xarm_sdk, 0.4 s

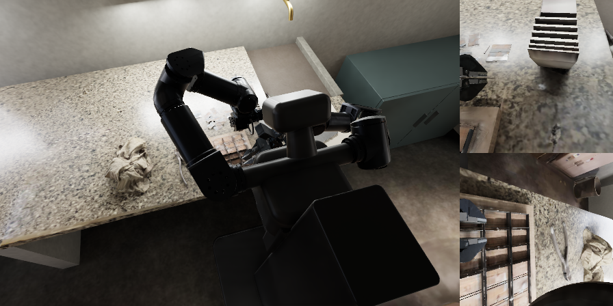R 197 62 34, -3 77 -63, 100 2 -2, 19. L 392 59 42, 57 1 -82, -82 -3 -57, 4. Camera -270 266 904, 51 -14 -85, -26 -96 0
right.set_servo_cartesian([197.3, 62.1, 34.1, -178.0, -50.8, 89.9])
right.set_gripper_position(153)
left.set_servo_cartesian([392.1, 58.7, 42.1, -144.9, -0.3, -88.4])
left.set_gripper_position(28)

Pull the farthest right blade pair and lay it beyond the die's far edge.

right.set_servo_cartesian([195.9, 52.6, 17.6, -176.2, -48.1, 88.0])
right.set_gripper_position(146)
left.set_servo_cartesian([392.3, 58.7, 29.0, -144.9, 0.2, -88.3])
left.set_gripper_position(125)
